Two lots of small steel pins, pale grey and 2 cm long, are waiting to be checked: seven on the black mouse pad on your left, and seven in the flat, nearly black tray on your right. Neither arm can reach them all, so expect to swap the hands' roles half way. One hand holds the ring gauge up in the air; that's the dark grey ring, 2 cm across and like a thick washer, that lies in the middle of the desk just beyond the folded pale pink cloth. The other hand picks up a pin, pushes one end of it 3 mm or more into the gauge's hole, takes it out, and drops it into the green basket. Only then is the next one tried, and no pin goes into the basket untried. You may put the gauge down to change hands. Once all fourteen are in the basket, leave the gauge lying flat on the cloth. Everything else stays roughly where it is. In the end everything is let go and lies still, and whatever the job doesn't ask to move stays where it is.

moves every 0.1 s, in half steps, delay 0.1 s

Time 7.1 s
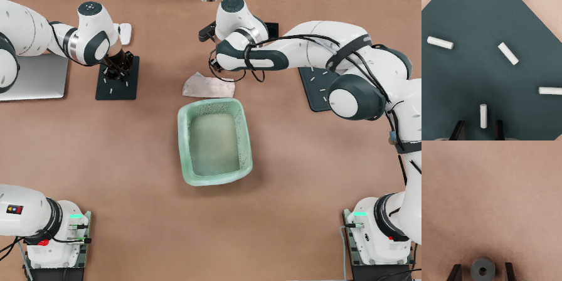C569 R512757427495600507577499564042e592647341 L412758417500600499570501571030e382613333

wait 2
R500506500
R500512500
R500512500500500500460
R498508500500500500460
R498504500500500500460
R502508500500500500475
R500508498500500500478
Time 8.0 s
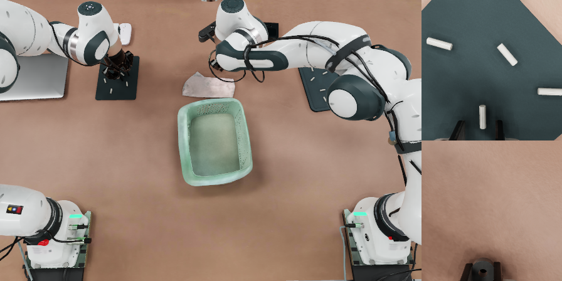C569 R512757427495600508577499564022e592648341 L412758417500600500570500571030e382613333

R500508498500500500478
R500508498500500500478
R502508498
R502508498
R502508498
R502508498
R502508498
R502506498
R502508498
R502508498
R502504498
R502498498
R502486498
R502474498
R502452498500484500490
R502430498500468500490
R502402498498444500490
R504380494498426500490
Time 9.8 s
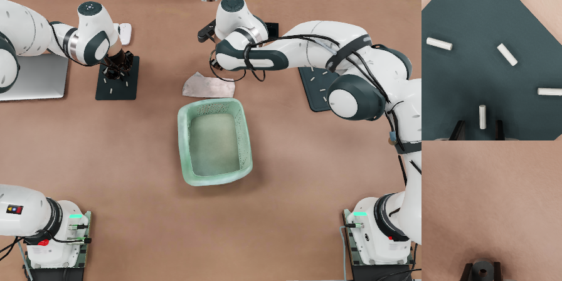C569 R511755428494599508570498571022e592647341 L412758417500600500570500571030e382613333

R503362486498406504490
R501356482501396508490
R485366463503390520490
R472380446504386530490
R452412423499392540490 L500500498500500500470
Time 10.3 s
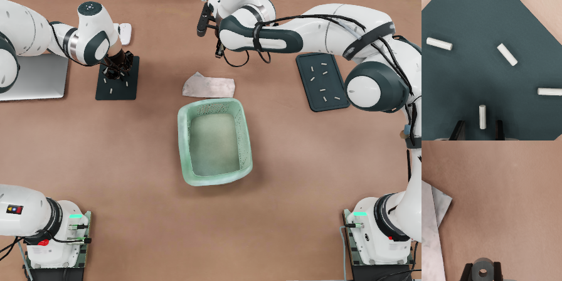C569 R507735428482598504516499599022e599640342 L412758417500600500570500571030e382613333

R435436411492400551490 L500500498500500500470
R421456404484420559490 L500500496498500500472
R409468405477438564490 L498502494498500500489
R401476409471464570490 L498492494
R395476414467482573490 L498484494
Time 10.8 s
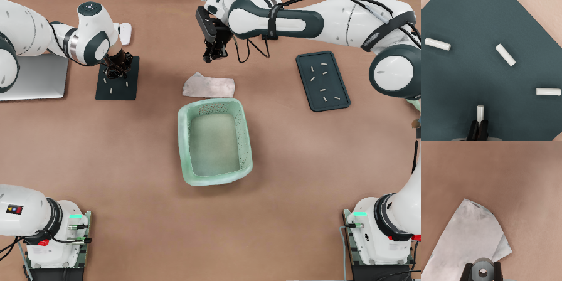C569 R495727415456588482461500592022e608639346 L412757417500600500570500571005e382613333

R395474416465492575490 L500460494500520500500
R397466413463496575490 L499436492500538502496
R401460415463498575490 L510398479502568502496
R408454421463500575490 L517368465504586502496
R419450430463500571490 L535362429506604502496
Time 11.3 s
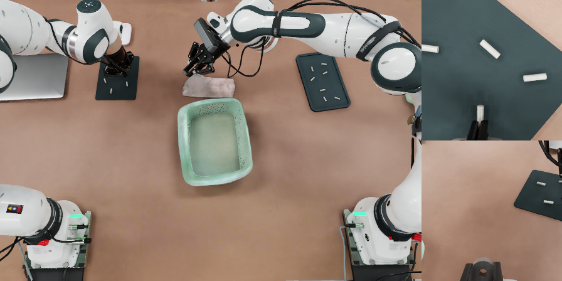C569 R476729401426557464456500590022e614654353 L414753417501600501583499556005e382610330

R427448439465500571490 L549370400508614501496
R440444454467500567490 L561394371508620501496
R449440468471502562490 L567416357508620499496
R463440483474502554490e492574495 L571428354508610497496
R475436488476500550490e487552491 L572434360508600495496
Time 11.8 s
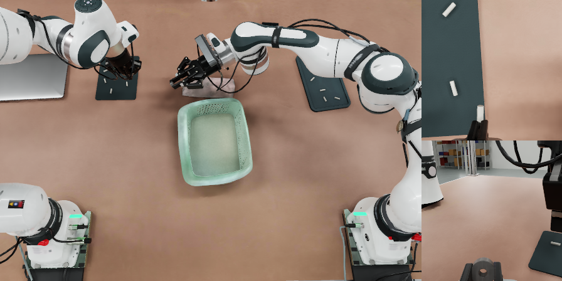C569 R465730390412520457456501590022e616674355 L427735400504600503599496487005e381598314

R486436495485498535490 L577438380508574497496
R488436499492498525490 L583438398508554497496
R488436499495498514490 L586444441508530499496
R488434495497496512490e486466501 L587452477506516500496
R489436493497496512490e486460501 L573462505504508500496
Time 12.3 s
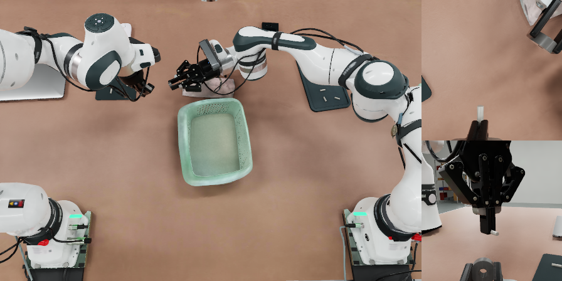C569 R463730390410504458458501591022e614681354 L443728380508600503586495449005e384592299

R491444493499496508490 L560472520
R496456494 L544478525
R498470496 L536486523
R502484496 L529492518
R506500496e496482500 L525494514
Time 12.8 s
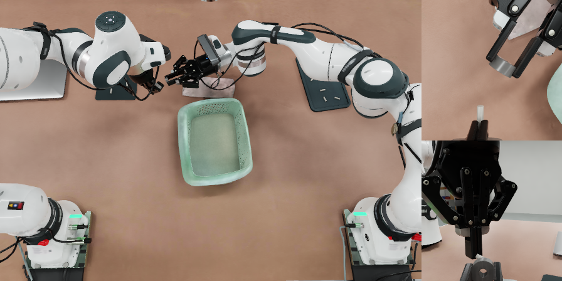C569 R461722390410500457457500590022e612677354 L450724381508599506585496447005e385592298

R506508494e498490500 L521494510
R506510494 L519492509
R502506494 L517490509
R500498496 L517488509
R500496498 L517490509
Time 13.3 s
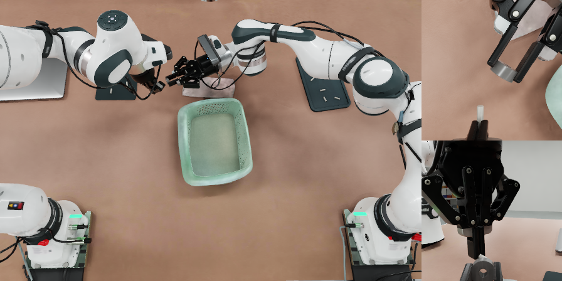C569 R462723389410501456456501590022e612675354 L451724381508600505585496447005e385592300

R500496500 L513494507
R500496502 L506500504
R500496502
hold
hold
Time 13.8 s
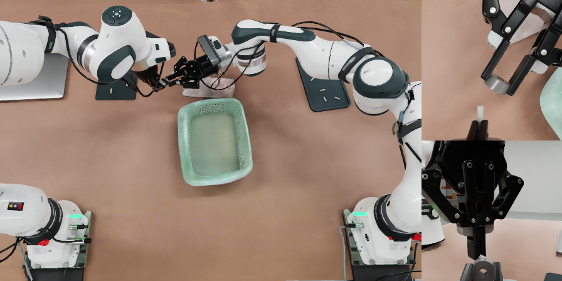C569 R462722389410500456456501590022e612675354 L453723382508600504584496447005e385593301

hold
L496498500
L496498500
L496498500
L496498500
L496498500
L496498500
L496498500
L496498500
L496498500
L496498500
L498498500
hold
L506496504
L515494509500502500496
L523492512498502502496
L531492516
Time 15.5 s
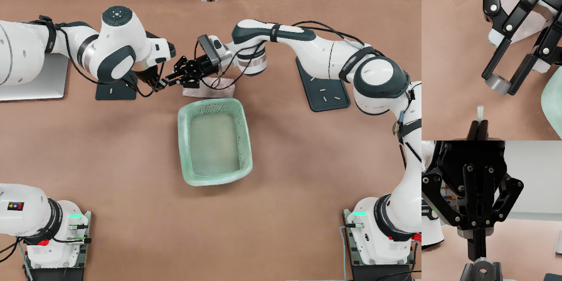C569 R462722389410500456456501590022e612675354 L453723383507600505584496446005e385593302

L537496513496502504496
L541502511494502502496
L545508509492502501496
L545510511492502501496
L541512511492502501496
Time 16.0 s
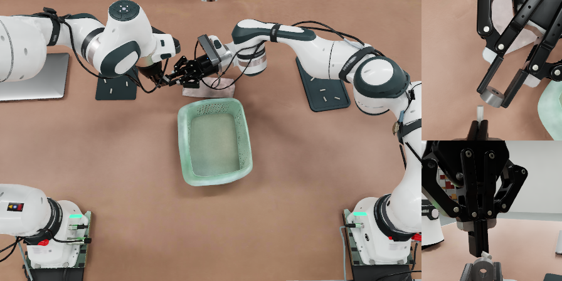C569 R462722389410500456456501590022e612675354 L456721385505600506584499445005e386593303

L539512511494500498496
L537510509494500498496
R498500496 L535510507
R496500494 L533508506
R496500494 L533508506
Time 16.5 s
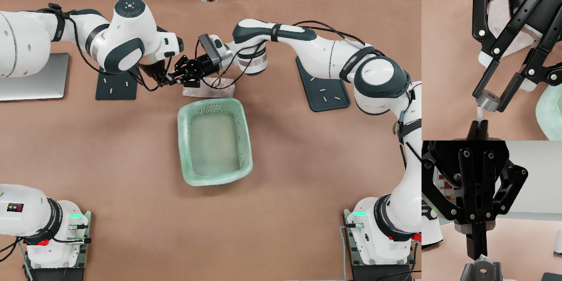C569 R463722390410500457457501590022e613675354 L458721386504600504583499445005e386594306

R496500494 L533508506
R496500494 L533508508
R496500494 L531506508
R495500492 L529504508
R493500490 L527500506
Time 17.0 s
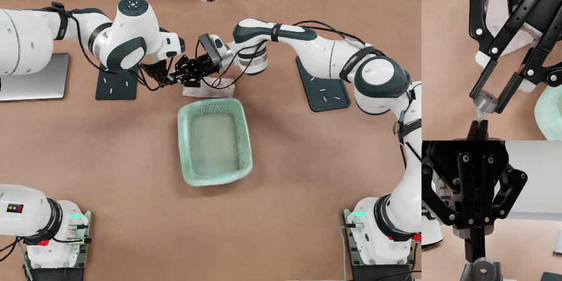C569 R463722390410500457457501590022e613675354 L459722386503600502584499445005e387595307

R495502492 L523498508
R495502492 L521498506
R495502492 L521498506
R495502492 L515498507504514494496
R495502492 L511498509505526492496
R495502492 L515498515505548492496
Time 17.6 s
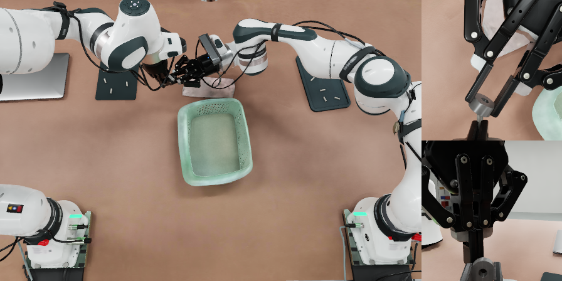C569 R463722390410500457457501590022e613675354 L459722386503600502582498443005e387596308

R495500492 L522498520507562491496
R495500492 L522498522508566493496
R495500492 L522498522508566493496
R495500492 L522498520505558492496
R495500492 L521498518505548492496
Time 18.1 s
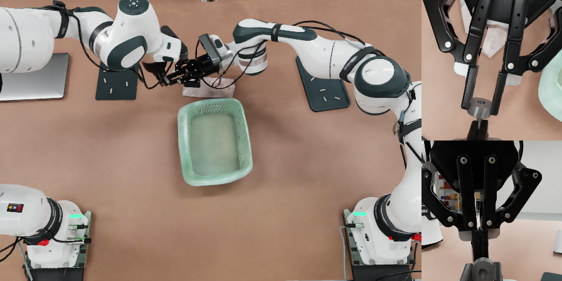C569 R463722390410500457457501590022e613675354 L459722387503600503558500418005e387596309

R496500494 L519498515503532492496
R496502496 L513498511502518494496
R496502496 L513498509502510494496
R496500496 L513498509502506494496
R496500496 L513498509502506494496
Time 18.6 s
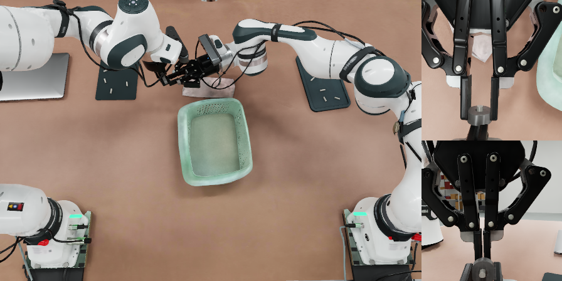C569 R463722390410500457457501590022e613675354 L460722388505600503545501411005e386596310

R496502496 L513498509502506494496
R496500496 L513498509502506494496
R496502496 L513498509502506494496
R496500496 L500498502503506490496
R496502496 L488500495503508488496
R496502496 L481500493503508488496
R496502496 L475500488503506490496
R496500494 L469498482504504494496
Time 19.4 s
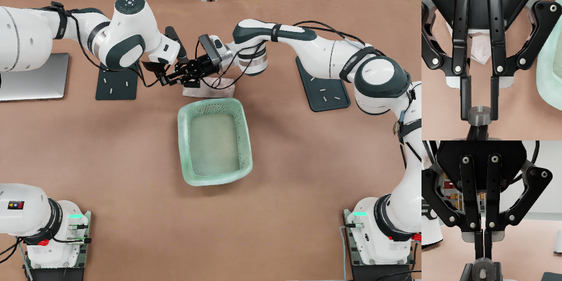C569 R463722390410500457457501590022e613675354 L460723389508600503542500409005e385596310

R496498494 L460498479
R496496496 L450496476
R498496500 L442498474
R500496504 L434498471
R505496508 L424500470
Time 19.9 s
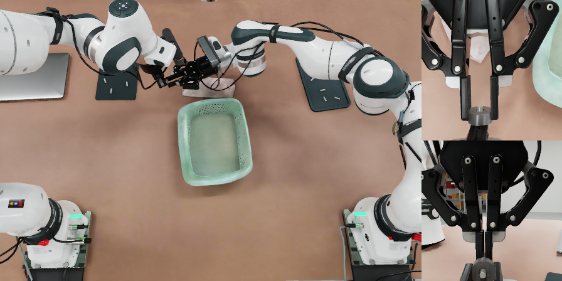C569 R461723388410500456456501590022e612675354 L459723387510599503541499409005e385595308

R507496512 L418500454
R507496512 L417502440
R507498510 L470500418
R507502508 L523496404
R506506506 L576490394502496506496
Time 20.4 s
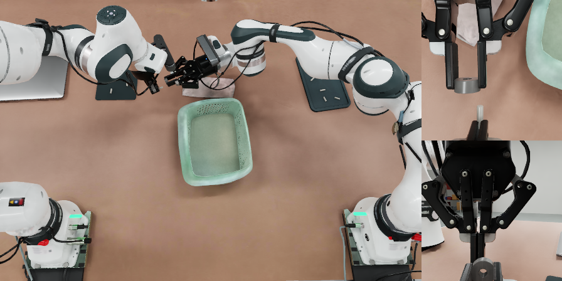C569 R461721389410500456456501590022e612675354 L454724381511599503541498409005e385593302

R506506504 L610488389502494506496
R504508500 L622490391501492508496
R504508498 L627492398501492510496
R502506498 L629502404497490510496
R500504496 L631516408493490511496
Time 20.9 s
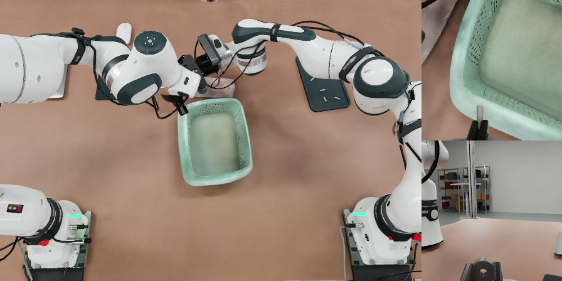C569 R462722390410500456456501590022e612675354 L478721361509599506544501410005e390593299

R500502498 L613564425489490511496
L592608441489490511496
L550634470487490511496
L519642489487490511496
L500612502489492509496
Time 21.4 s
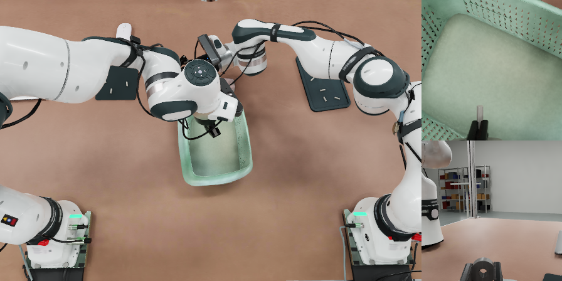C569 R462722390410500456456501590022e612675354 L498732347503600504549502413005e400601310

L495576508494494506496
L497524508498496502526
L496484504502498500526
L492438503502496500525
L486404501502492502512
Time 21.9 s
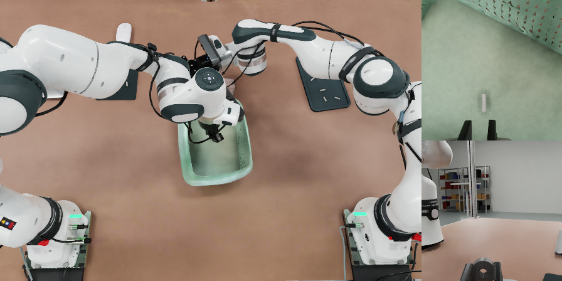C569 R462722389410500456456501590022e612675354 L500744348501600499552499414024e406609319

L448372508502482504500
L409348517500474504500
L350376537502466506500
L303416549502462506500
L271462553503456508500
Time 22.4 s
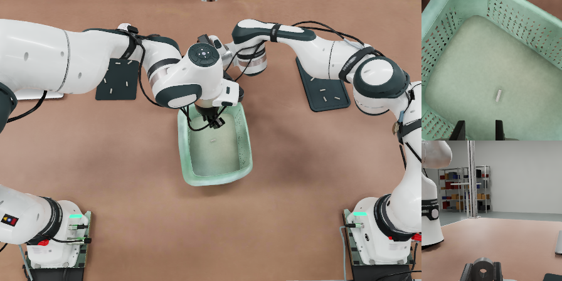C569 R462722389410500456456501590022e612675354 L496725353503600499564498423030e399601311

L261490550500450506500
L271506555500446504500
L282510560502444502500
L293516570504442502500
L303520577504440502500
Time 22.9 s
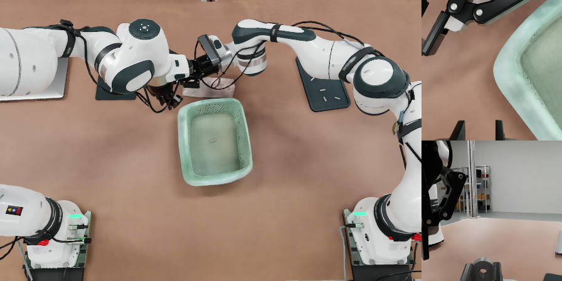C569 R462722389410500456456501590022e612675354 L460723368500600499585499448030e388592299

L316530584502438500500
L328536591502438500500
L341550598500440500500
L353564603500442500500
L385594601498446498500
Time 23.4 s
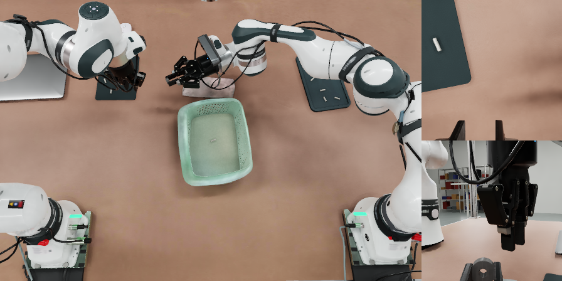C569 R462722389410500456456501590022e612675354 L428728388499600501599501484030e382593302

L413618601498450498500
L454628578496458498500
L486630557496462498500
L504606532498474498500
L509580517498484498500
